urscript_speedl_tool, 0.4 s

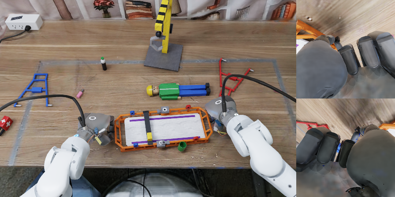R 236 842 409, 19 98 3, 4 3 -100, 4, tips -29 -162 221, -27 -172 222, -10 -145 132, 11 -149 125, 27 -153 115. L -129 837 366, 20 98 7, -18 -4 98, 4, tips -22 158 228, -24 169 229, -4 146 139, 19 148 135, 33 153 123. Camera 879, 0 86 52, 100 0 0

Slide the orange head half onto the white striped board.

speedl(in_tool([0.000, 0.000, -0.002, 0.00, 0.00, 0.00]), a=5) # right
rq_move(255) # right
set_thumb([0.000, 0.000, 0.000]) # right
set_index([0.000, 0.000, 0.000]) # right
set_middle([0.000, 0.000, 0.000]) # right
set_ring([0.000, 0.000, 0.000]) # right
set_little([0.000, 0.000, 0.000]) # right
speedl(in_tool([-0.034, -0.001, 0.006, 0.00, 0.00, 0.00]), a=5) # left
rq_move(255) # left
set_thumb([0.000, 0.000, 0.000]) # left
set_index([0.000, 0.000, 0.000]) # left
set_middle([0.000, 0.000, 0.000]) # left
set_ring([0.000, 0.000, 0.000]) # left
set_little([0.000, 0.000, 0.000]) # left
